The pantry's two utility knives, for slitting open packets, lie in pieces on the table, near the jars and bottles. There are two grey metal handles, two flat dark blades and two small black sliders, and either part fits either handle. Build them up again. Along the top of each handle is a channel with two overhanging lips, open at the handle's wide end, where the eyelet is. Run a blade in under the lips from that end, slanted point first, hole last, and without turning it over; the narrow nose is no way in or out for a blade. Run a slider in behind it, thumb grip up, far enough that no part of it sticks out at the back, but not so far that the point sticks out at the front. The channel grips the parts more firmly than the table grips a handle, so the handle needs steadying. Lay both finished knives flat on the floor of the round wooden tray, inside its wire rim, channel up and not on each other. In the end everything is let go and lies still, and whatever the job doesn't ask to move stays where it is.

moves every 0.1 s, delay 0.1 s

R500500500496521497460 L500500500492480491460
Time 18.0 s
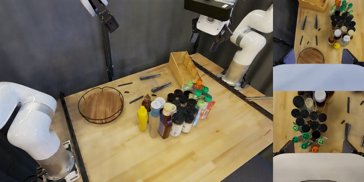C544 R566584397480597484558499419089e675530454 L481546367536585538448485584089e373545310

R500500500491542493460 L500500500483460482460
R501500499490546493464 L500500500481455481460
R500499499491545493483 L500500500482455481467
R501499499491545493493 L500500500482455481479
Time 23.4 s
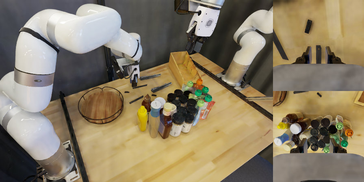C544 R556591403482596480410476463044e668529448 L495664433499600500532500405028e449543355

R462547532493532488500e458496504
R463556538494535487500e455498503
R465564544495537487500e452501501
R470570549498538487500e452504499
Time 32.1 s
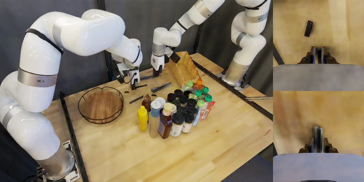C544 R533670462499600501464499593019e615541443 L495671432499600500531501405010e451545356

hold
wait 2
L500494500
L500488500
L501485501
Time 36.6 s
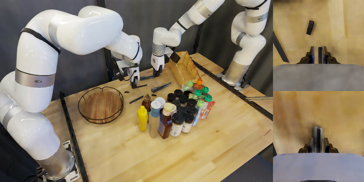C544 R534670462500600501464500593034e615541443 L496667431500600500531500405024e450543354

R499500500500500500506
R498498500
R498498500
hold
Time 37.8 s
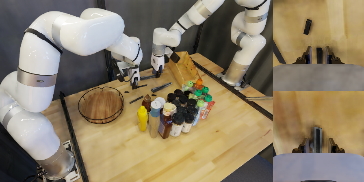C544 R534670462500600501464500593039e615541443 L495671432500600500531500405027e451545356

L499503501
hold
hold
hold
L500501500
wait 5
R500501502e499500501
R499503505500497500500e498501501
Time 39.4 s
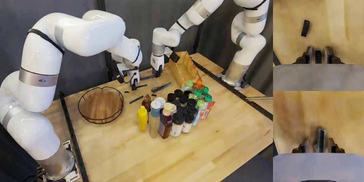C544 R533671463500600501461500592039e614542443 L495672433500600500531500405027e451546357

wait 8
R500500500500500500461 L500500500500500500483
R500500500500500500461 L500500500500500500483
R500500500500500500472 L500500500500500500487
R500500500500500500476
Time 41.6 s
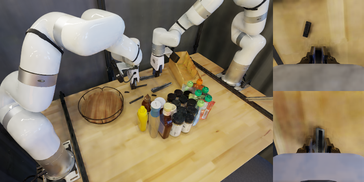C544 R533671463500600501461500592025e614542443 L495669432500600499531499405013e451545356

L502495502
L501498501
L501498501
L501498501
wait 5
L487501509500497500500e497501503
L462502524500492500500e490502510
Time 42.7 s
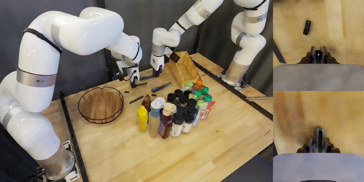C544 R533671463500600501461500592025e614542443 L494668434500600500532500405013e449545357

L453503529500490501500e487503512
L473502515500494501500e493502507
L497501502
L502501499
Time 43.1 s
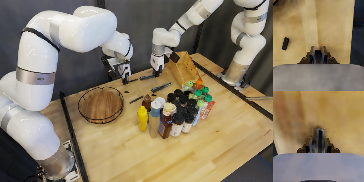C544 R533671463500600501461500592025e614542443 L482669441499600500540500408013e447545359

hold
hold
L501503500
L503506501
L504505501
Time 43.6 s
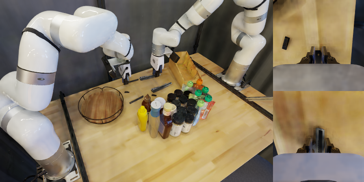C544 R533671463500600501461500592025e614542443 L482670441499600500540500408013e447546359

L504503501
L505501502
L507501502
L509500503
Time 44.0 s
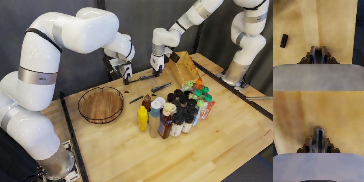C544 R533671463500600501461500592025e614542443 L484670442499600500540500408013e448547360

L509500503
L511500505
L513501506
L514500506
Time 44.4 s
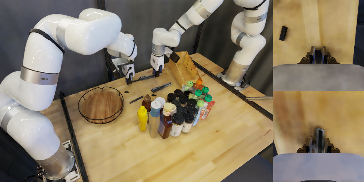C544 R533671463500600501461500592025e614542443 L489670444499600500540500409013e450549362

L514500506
L514500506
L509501504
L508501503
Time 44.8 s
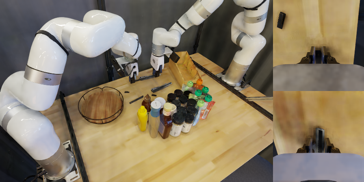C544 R533671463500600501461500592025e614542443 L494670446499600500540500408013e452552363

L510501504
L511500505
L510500504
L509500503
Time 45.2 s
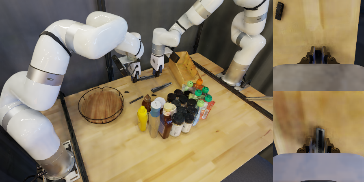C544 R533671463500600501461500592025e614542443 L497670448499600500540500409013e453554364

L508501503
L507501503
L507500503
L505500502
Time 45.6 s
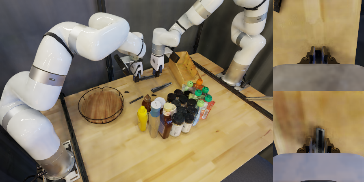C544 R533671463500600501461500592025e614542443 L500670449499600500540500408013e455555365

L504500502
L504500501
L503500501
L502500501500500500514
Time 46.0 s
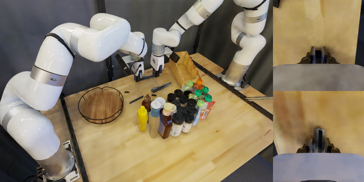C544 R533671463500600501461500592025e614542443 L501670449499600500540500408013e455556366

L501501500500500500507
hold
hold
hold
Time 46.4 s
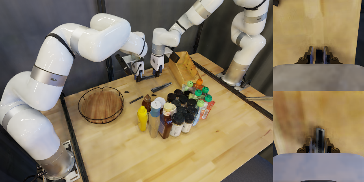C544 R533671463500600501461500592025e614542443 L502670450499600500540500408021e455556366

hold
L499494499
L498488499
L498485500
L499491501
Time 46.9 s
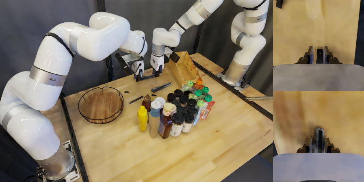C544 R533671463500600501461500592025e614542443 L501667449499600500540500408020e455555365

L499497501
hold
hold
L498500497500502500500e500498497
L495501489500507501500e503493490
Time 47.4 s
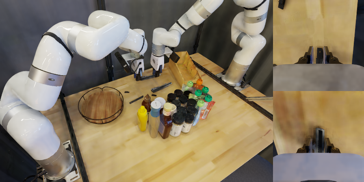C544 R533671463500600501461500592025e614542443 L501666449499600500539500408020e455553363

L489502478500512502500e506487481
L482502471500515502500e506481474
L472500468500515502500e503478469
L466498467500514501500e499477467
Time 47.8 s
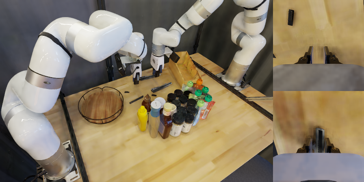C544 R533671463500600501461500592025e614542443 L496667437498600500516501401020e457548354

L464497467500513500500e496478469
L465498471500510499500e493481473
L471499476499507499500e493486479
L480500485499504499500e494492488
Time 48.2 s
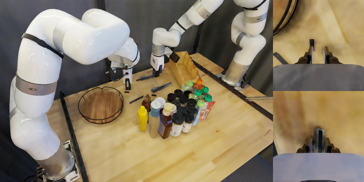C544 R533671463500600501461500592025e614542443 L485667425499600500498500400020e456541344

L491499495e497496495
L497499499
hold
hold
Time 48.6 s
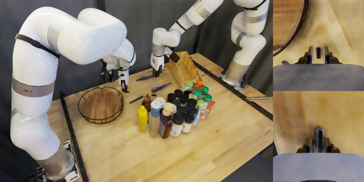C544 R533671463500600501461500592025e614542443 L483666423500600500497500400020e455540342

hold
L501505500500498500500e502502501
L501514499500496500500e506505505
L500516498500496501500e507506505
L499510498e504504503
L500503500
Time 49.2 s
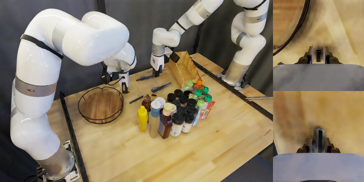C544 R533671463500600501461500592025e614542443 L483671423499600500502500400020e457541343

hold
hold
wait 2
L500500500500500500485
L500500500500500500485
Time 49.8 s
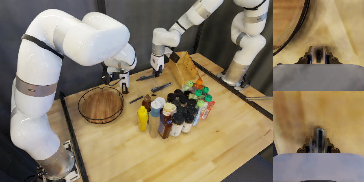C544 R533671463500600501461500592025e614542443 L483671423499600500502500400018e457541344

L500500500500500500491
hold
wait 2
L500494500500500500506
L500488500
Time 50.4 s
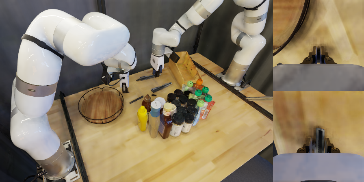C544 R533671463500600501461500592025e614542443 L483670423499600500502500400006e456541343

L500487501
L500493501
hold
hold
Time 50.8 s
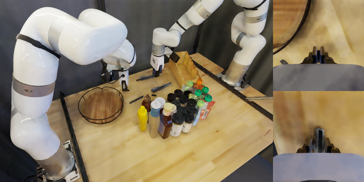C544 R533671463500600501461500592025e614542443 L483667423499600500502500400006e455540343

hold
L502500503500498500500e500501502
L506500511500495500500e502505508
L512500522501491500500e504509516
L517501530501487501500e504514522
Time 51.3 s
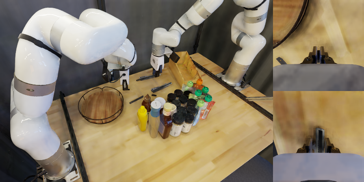C544 R533671463500600501461500592025e614542443 L484667428499600501511501401005e455542346

L519502533500486500500e503517527
L520502534500486499500e501518528
L517502531500486499500e499517526
L515502525500489498500e498514521
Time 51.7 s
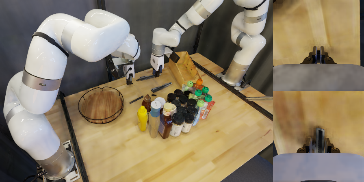C544 R533671463500600501461500592025e614542443 L490668442498600500534501406005e456547355

L510501515500494498500e498509513
L505500506e499504505
L503500501
hold
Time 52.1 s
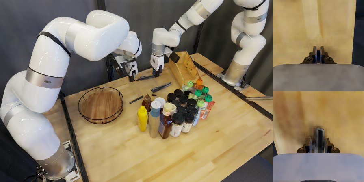C544 R533671463500600501461500592025e614542443 L492668445500600500539500408005e455550360

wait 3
L500503500
L500506500
L502505500
L503502500
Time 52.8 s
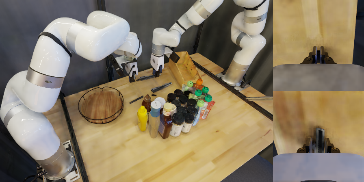C544 R533671463500600501461500592025e614542443 L492669445500600500539500408005e456551360

L505500502
L507500503
L511500504
L513500505
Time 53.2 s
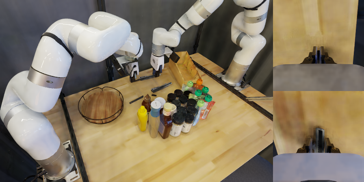C544 R533671463500600501461500592025e614542443 L495669447500600500539500408005e457553361

L514500505
L511500504
L509500504
L508500504
